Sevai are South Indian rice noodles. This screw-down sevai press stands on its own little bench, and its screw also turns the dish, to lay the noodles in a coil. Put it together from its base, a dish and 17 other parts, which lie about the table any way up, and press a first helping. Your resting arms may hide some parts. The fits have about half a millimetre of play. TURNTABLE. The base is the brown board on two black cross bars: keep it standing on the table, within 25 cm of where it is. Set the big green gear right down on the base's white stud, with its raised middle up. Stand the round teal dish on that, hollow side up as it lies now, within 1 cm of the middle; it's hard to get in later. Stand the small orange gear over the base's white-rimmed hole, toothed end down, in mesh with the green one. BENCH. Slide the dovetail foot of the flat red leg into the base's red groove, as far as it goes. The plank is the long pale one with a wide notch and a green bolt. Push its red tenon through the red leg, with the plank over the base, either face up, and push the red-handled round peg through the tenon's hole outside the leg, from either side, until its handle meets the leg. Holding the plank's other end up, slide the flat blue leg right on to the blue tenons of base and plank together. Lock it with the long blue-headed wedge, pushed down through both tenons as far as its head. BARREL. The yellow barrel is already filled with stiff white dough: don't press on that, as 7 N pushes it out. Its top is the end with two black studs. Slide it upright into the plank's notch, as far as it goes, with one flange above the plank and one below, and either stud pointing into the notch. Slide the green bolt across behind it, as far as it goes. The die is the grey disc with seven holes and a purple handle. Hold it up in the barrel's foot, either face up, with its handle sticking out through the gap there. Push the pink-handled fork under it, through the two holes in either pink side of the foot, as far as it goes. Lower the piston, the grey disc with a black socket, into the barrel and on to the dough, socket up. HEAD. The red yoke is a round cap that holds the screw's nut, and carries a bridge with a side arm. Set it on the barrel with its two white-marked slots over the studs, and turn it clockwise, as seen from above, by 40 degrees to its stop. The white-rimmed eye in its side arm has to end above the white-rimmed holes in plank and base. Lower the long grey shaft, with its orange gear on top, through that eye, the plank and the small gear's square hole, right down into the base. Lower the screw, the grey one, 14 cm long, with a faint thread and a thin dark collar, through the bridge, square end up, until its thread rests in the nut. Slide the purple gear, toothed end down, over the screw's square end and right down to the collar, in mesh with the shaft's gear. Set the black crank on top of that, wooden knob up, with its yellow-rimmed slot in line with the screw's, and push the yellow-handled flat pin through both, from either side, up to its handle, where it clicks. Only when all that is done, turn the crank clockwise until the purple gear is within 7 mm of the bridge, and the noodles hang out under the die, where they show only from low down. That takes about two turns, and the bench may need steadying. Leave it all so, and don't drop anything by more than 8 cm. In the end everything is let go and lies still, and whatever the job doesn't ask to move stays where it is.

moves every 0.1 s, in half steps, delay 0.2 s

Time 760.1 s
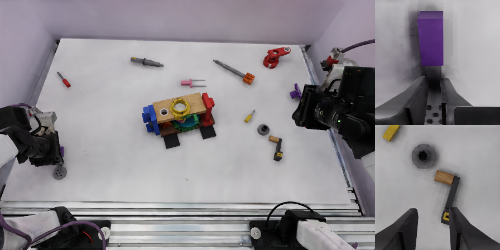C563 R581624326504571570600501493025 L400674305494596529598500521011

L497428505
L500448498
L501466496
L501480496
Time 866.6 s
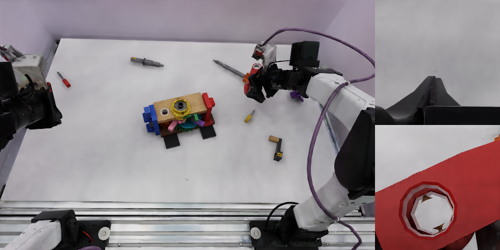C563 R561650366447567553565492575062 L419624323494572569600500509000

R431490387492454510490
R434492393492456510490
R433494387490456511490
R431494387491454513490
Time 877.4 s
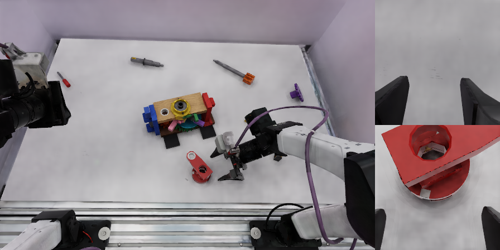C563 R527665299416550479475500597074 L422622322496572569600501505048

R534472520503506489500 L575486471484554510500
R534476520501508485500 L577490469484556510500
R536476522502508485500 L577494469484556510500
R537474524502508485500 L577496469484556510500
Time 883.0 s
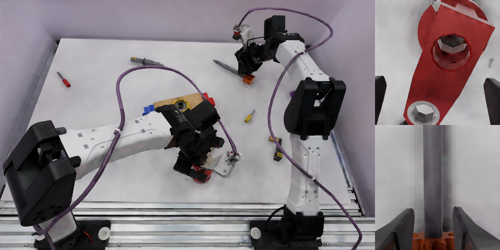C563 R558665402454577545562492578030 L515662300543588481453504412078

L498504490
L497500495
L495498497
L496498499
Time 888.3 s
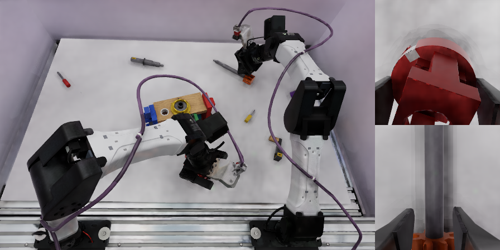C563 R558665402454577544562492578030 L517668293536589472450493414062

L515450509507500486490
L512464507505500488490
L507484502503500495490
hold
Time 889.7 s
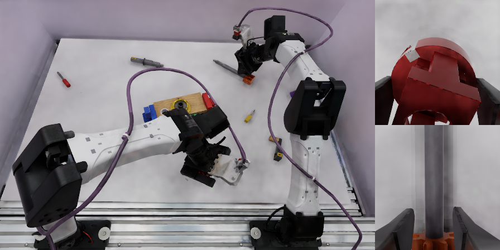C563 R558665402454577544562492578030 L519661294542588476450500413062

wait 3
L494498508499490504490
L485494514499478511490
L480486528499464513490
L476478537498454517490
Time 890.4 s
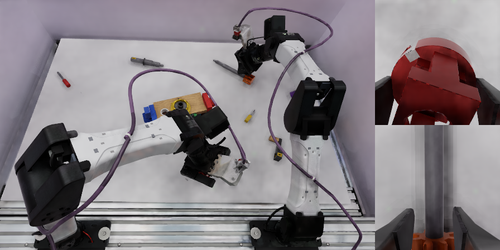C563 R558665402454577544562492578030 L519661294541588475451499413062

L471470548500446518490
L465464558501440520490
L463464559501436520490
L461466557501434520490
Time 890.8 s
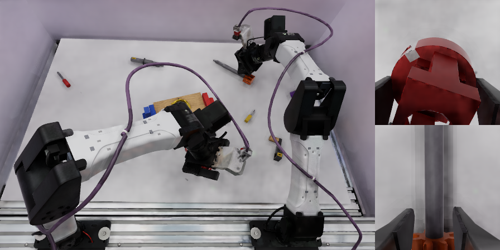C563 R558665402454577544562492578030 L518658299542589482466497406062

L460468555500434518490
L458468556500434518490
L458468556502434516490
L460468555502434516490
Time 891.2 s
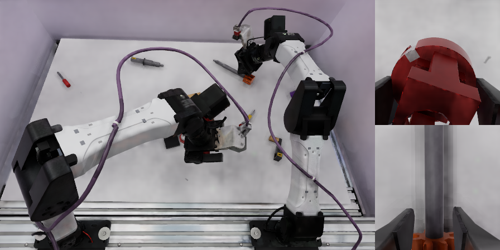C563 R558665402454577544562492578030 L516651307540591494493496400062

L460470555501434514490
L462470557501434514490
L461470557503432512490
L461470557504432509490
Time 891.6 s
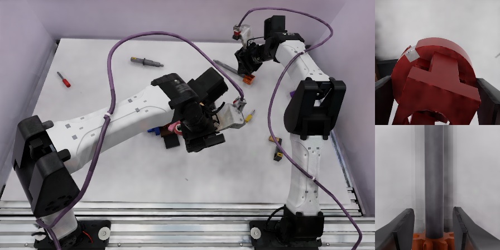C563 R558665402454577544562492578030 L513645314537593505521497402062

L460472555504432507490
L462472557506432507490
L463474561505432505490
L463476561507432504490
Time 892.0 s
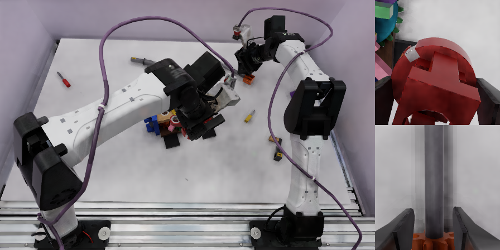C563 R558665402454577544562492578030 L510640322533593516547499412062

L463480561507432502490
L463480561509432502490
L466482562510432500490
L466484562512432497490
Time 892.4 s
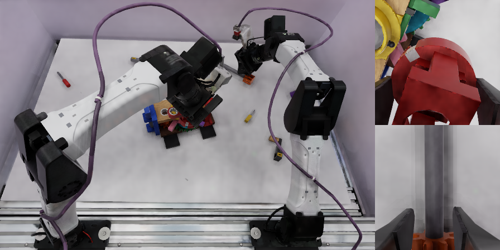C563 R558665402454577544562492578030 L507636330528592527570499428062

L466488564514434497490
L467490566513434495490
L475492572517440492490
L483494572520448489490
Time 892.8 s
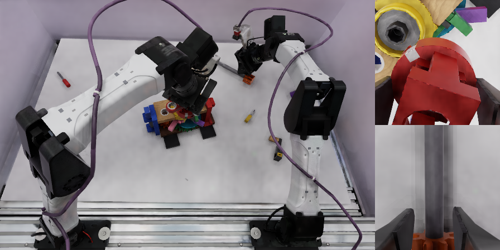C563 R558665402454577544562492578030 L505634337522591536587499450062

L488494561518460491490
L488502544516472496490
L486514528511480501490
L482524521507484504490
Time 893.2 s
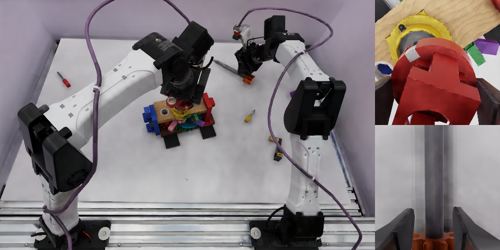C563 R558665402454577544562492578030 L503634343518588543595496468062

L479530515504486507490
L479526514504488507490
L479522514506488507490
L479524514506488507490
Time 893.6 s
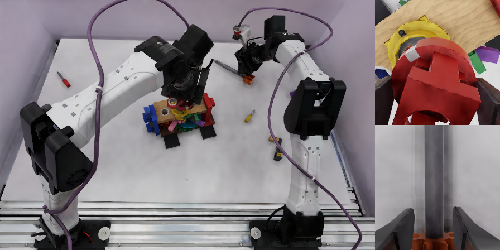C563 R558665402454577544562492578030 L503636344517588544596496471062

L477524514506488507490
L479512515508490506490
L482504517509490504490
L482500517509490504490
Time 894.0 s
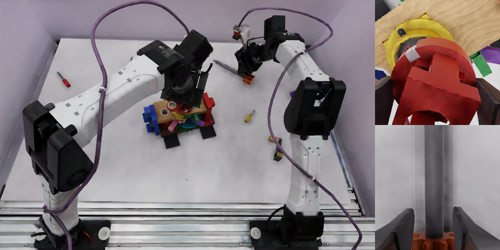C563 R558665402454577544562492578030 L502640343516589542596497472062

L482500517509490504490
L481498515507490504490
L481498515507490504490
L482496513507490504490
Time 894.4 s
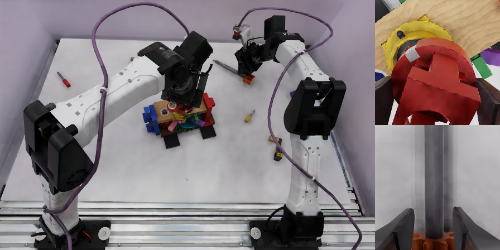C563 R558665402454577544562492578030 L503641344516589543596497472062

L486496510507494502490
L493492506504496501490
L499490502
L500484502
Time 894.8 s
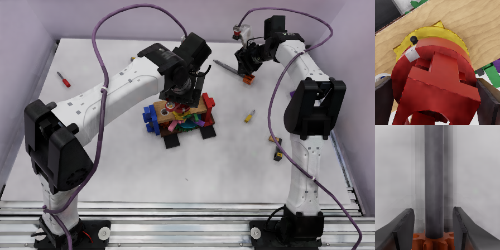C563 R558665402454577544562492578030 L500642345511589545597500475062

L502484501
L502486500
L502486500
L502486500
L502488500
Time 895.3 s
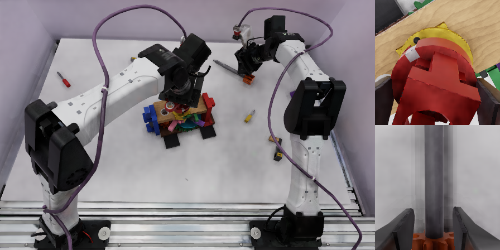C563 R558665402454577544562492578030 L500642345511588545597501476062

L502492500
L502496501
hold
hold
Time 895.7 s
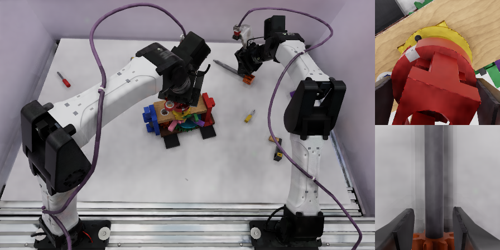C563 R558665402454577544562492578030 L500641345512588546597500476062

hold
L501506498
L501506498
L501506498
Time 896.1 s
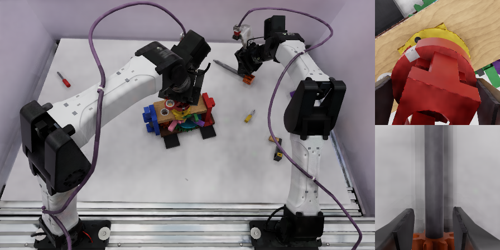C563 R558665402454577544562492578030 L500640346512587547597499476062

L500510498
L499514496499498502490
L499518496
L500522498
L500526498
L500530498
L500534498
L500534500500498502490
L500534498
L500536498499498502490
L497532497
